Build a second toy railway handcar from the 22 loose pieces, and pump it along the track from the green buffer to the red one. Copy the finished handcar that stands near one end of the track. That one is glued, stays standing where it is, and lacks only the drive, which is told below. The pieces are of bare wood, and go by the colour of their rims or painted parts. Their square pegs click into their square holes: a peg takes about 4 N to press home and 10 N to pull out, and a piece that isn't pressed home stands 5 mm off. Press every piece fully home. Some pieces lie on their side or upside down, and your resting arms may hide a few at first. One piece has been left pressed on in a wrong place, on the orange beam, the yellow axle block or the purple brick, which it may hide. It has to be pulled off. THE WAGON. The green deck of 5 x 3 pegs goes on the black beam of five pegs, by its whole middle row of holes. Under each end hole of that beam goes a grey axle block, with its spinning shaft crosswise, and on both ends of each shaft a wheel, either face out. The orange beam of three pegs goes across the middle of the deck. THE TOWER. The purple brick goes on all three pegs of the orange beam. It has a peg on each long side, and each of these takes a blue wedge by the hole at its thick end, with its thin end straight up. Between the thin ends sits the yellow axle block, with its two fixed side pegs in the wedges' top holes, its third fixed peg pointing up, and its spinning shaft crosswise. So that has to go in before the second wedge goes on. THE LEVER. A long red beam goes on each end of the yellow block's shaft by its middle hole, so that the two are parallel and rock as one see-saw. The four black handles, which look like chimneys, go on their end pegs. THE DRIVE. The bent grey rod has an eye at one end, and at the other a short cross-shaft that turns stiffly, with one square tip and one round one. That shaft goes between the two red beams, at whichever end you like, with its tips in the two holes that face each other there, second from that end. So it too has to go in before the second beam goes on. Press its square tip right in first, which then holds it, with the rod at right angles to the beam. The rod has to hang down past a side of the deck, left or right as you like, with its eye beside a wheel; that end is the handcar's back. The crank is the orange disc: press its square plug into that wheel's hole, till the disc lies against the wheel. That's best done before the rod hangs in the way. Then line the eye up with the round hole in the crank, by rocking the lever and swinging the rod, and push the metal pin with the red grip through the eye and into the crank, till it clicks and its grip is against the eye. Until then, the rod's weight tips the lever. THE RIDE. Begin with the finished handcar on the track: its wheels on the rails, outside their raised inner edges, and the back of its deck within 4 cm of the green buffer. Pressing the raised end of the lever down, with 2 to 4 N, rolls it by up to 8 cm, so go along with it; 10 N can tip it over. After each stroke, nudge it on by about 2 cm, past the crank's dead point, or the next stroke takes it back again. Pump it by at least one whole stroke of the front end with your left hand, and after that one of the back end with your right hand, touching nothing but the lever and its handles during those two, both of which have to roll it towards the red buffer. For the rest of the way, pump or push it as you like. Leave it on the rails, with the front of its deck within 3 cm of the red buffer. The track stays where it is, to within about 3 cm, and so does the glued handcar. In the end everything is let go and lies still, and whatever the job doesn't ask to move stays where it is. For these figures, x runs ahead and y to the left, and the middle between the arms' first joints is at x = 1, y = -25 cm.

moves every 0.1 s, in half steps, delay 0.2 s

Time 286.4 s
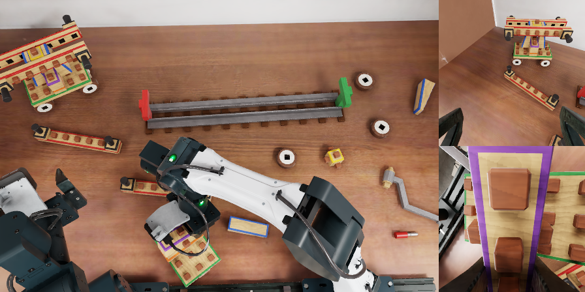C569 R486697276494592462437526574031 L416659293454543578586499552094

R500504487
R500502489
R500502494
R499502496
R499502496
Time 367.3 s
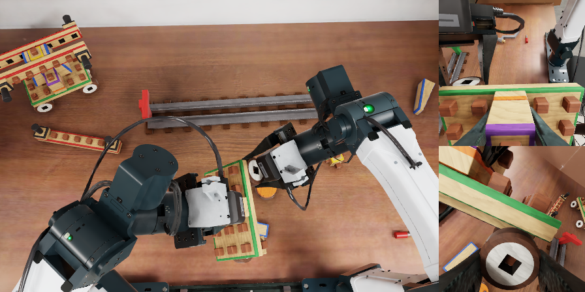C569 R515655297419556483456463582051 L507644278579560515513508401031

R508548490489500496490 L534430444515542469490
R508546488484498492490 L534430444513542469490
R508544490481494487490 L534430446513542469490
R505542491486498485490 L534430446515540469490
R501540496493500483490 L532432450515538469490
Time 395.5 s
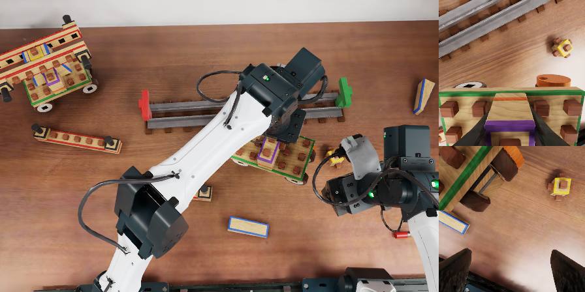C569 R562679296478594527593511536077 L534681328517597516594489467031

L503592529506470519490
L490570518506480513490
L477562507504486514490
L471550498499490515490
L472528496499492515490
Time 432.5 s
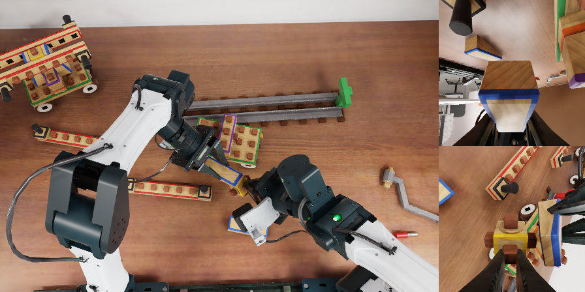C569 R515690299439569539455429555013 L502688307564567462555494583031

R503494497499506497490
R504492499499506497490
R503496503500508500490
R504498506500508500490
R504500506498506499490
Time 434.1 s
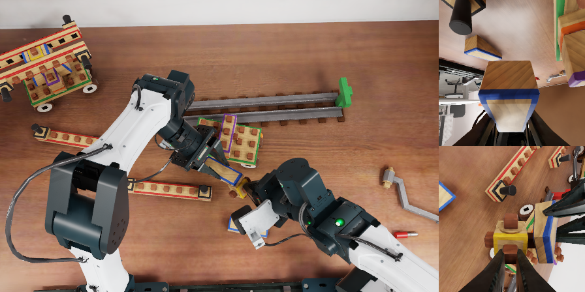C569 R515688297440569540456430556013 L502688307564568463555494583031

R499496496
R500494494
R498492493
R499490491
R497488490
R496488488
R495488490
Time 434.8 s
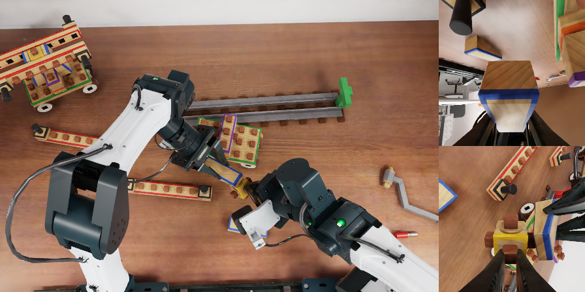C569 R516688297441570540456430557013 L502688307563568463555494583031

R494488492
R494488494
R494490494
R494490494
R494490494
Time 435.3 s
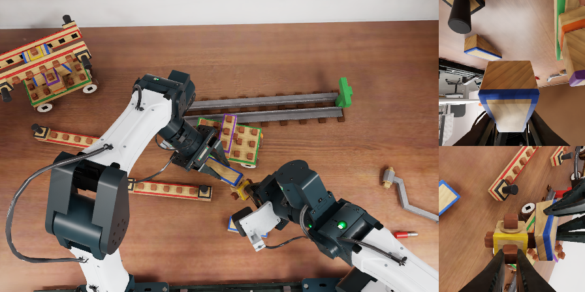C569 R516687296442571540456431558013 L502688307564567462555494583031

R494490494
R496492494
R495492496
R495494496
R495494496
R495496496
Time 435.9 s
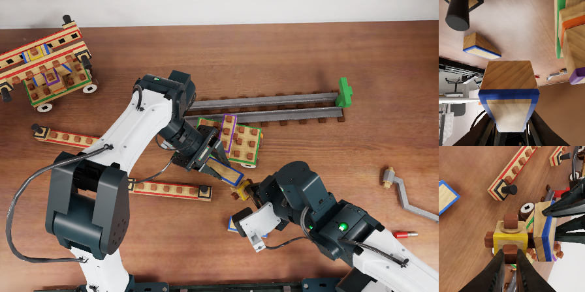C569 R516687296442570541456430557013 L503688307564567462555494583031

R495496496
R495496496
R495496496
R495498496
R494498498
R496498499
R496498499
R496498499
R496498499
R497498503504494499490 L499504502
R500496506508490496490 L497506501501502503490
R499496508514486496490 L497506501
R499496510518484498490 L497506501
R499498510523486502490 L497506503
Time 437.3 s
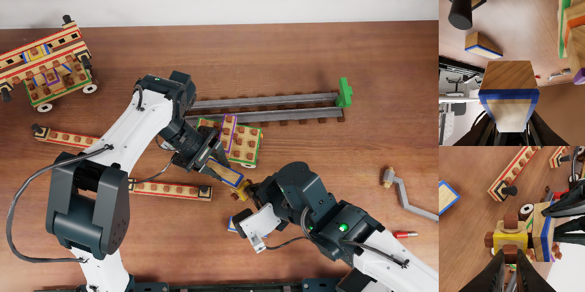C569 R516687295441570541454430554013 L502688306564567461556495583031

R499498510527486507490 L497508503
R501498509529486508490 L499508502
R501494509529486508490 L502506501
R501494509529486508490 L500508500
R501494509529486508490 L500508500
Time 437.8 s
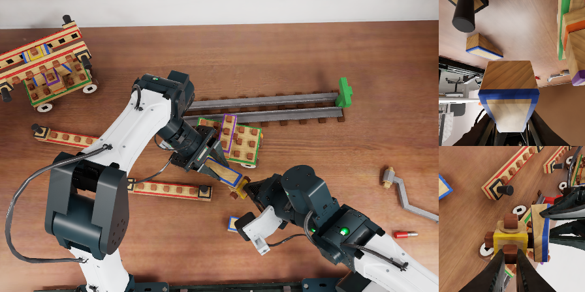C569 R515687297436562545452422539013 L502688307563567462555495583031

R494474511530486512490 L496516499502504507490
R488458511530486517490 L494524498500506511490
R488454511526488516490 L493526495502506511490
R487448508519492517490 L491530497502508513490
R484438509517492517490 L489534494502508513490
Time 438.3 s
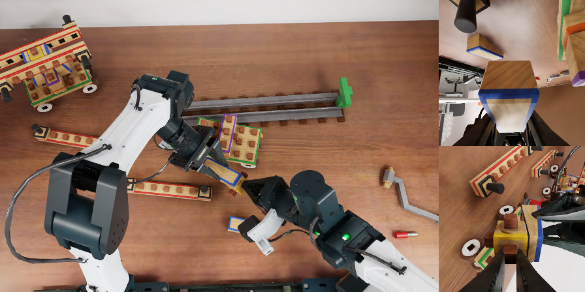C569 R515687298430553548453415525013 L501688307563567462555496584031

R482432509517492517490 L489538494501510515490
R480426510519492519490 L487538494500510517490
R477420511518492521490 L487542494502510518490
R475416510518492521490 L487542494502510518490
R475418510516494522490 L486542493502510518490
R475418510513496524490 L486542493500510517490
R475416510514494520490 L486542493500510517490
R475416512516492514490 L487542494502510518490
R476416513522490516490 L487540494502510518490
R476416515528488518490 L485542495502510518490
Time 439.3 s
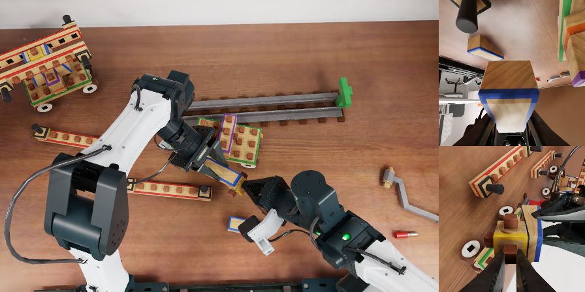C569 R515687298430554547453416526013 L501688307563568462555496584031

R476420513528490524490 L485542495503510516490
R477420511526492528490 L485542495503510516490
R477422511523492525490 L485542495500510517490
R477422511519492519490 L487544494499510515490
R477420511519492519490 L487544494499510515490
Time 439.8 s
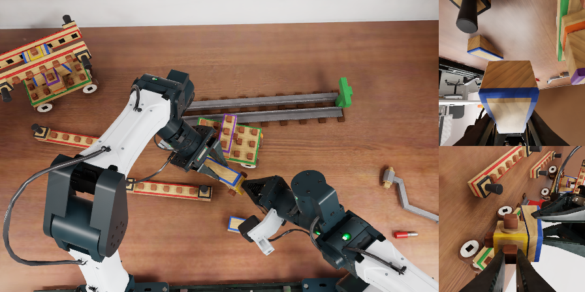C569 R514686298429553547453415525012 L501688307562569463555495583031

R477418511519492519490 L487544494499510515490
R477418511519492519490 L487544494499510515490
R477418511519494519490 L487544494499510515490
R477418511519494519490 L487544494499510515490
R477420511519494519490 L487544494499510515490
R479422512519494519490 L487544494499510515490
R479426512517494519490 L487544494499510515490
R480430510515494518490 L488548492499510516490
R480432510515494518490 L490550492497510516490
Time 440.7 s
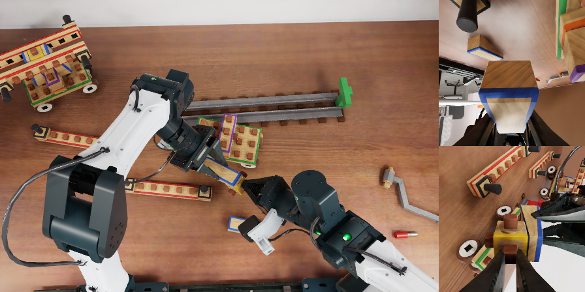C569 R514686298429552547453415524012 L501687307562569464555495584031

R480432510515494518490 L490550492497510516490
R480434508515494518490 L490550492497510516490
R489454507509498512490 L494542494496510511490
R494470506506500506490 L497536497497508508490
R498482506503502503490 L499530497496506505490
R500488506501502503490 L500528500497506503490
R504496506500502500490 L502524501497506501490
R507504505499504497490 L504522501
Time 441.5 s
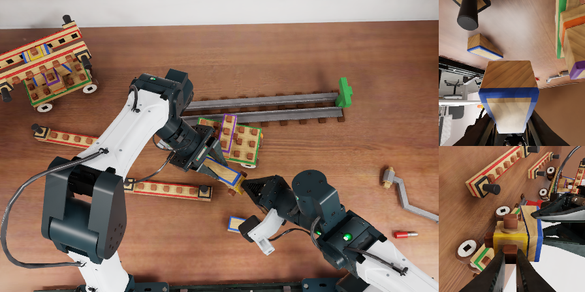C569 R514685298429552547453415524012 L501686307563569463555495584031

R509510503499504497490 L504520501498504499490
R510516501498506495490 L505518504
R512522502496506494490 L505516504499504497490
R515528501494506492490 L507514505
R517532500493508489490 L507512505499502496490
R517532500493508491490 L507512505
R516532501493508491490 L507512505
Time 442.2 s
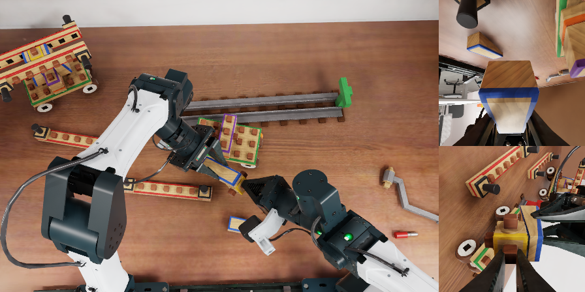C569 R514685298429552547453415524012 L501686307563568463554495584031

R515532501493508491490 L507512505
R515532501493508491490 L507512505
R516532501493508491490 L507512505
R516532501493508491490 L507512505
R515532501493508491490 L507512505
R515532501493506491490 L507512505
R515530501494506492490 L507512505
R515530501494506492528 L507512505
R515530501494506492528 L507512505
R515532499493506491519 L508512503
R518546496489506488500 L507506498495502496490
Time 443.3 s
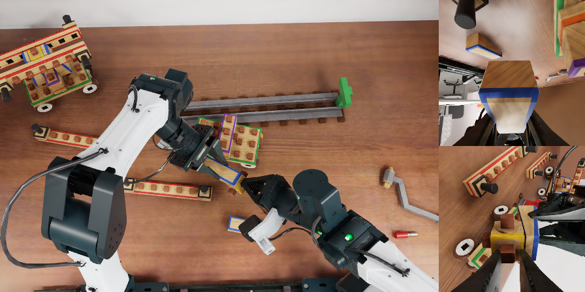C569 R514682299428550548455413522039 L501687307563569464555494584031

R517544495491506488500 L505504498
R515540495493504491500 L504500499
R532522481493504491500 L504496501
R551506469493504491500 L504494501
R562476473481518500500 L504492501
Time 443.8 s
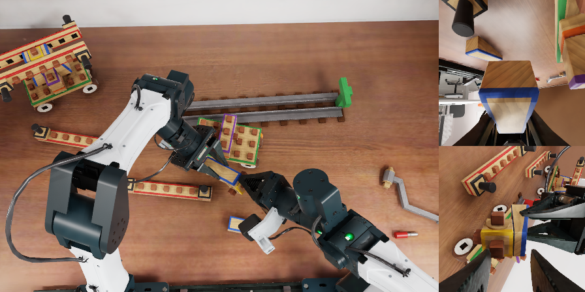C569 R515685297430554547452416525039 L501689307563568462555495583031

R558456484470530507500 L506490502
R539448509454548518500 L506490502
R522442533445564525500 L504490501
R516456544435578528500 L504490501
R519472549429588526500 L506490502
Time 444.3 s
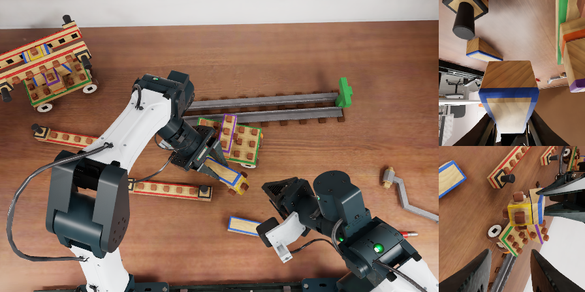C569 R526678294439563548462424553039 L501689307563568462556495583031

R522480552430596524500 L504492501
R521480554435600524500 L504492501
R520480558441604524500 L502494501
R519486560443606523500 L502494501
R521492562448610520500 L500496500
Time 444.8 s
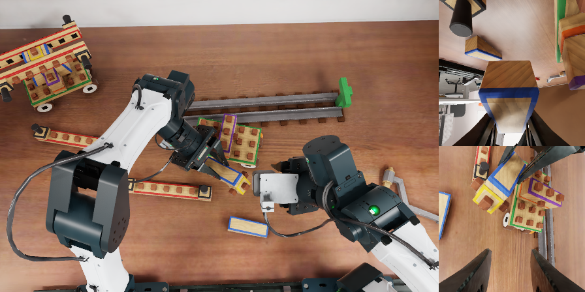C569 R528675303457579543511457590039 L502689308564567462555494583031

R521496562451612519500
R520500564456616516500
R521504567459618515500
R521512567466620512500
R523516567470622508500
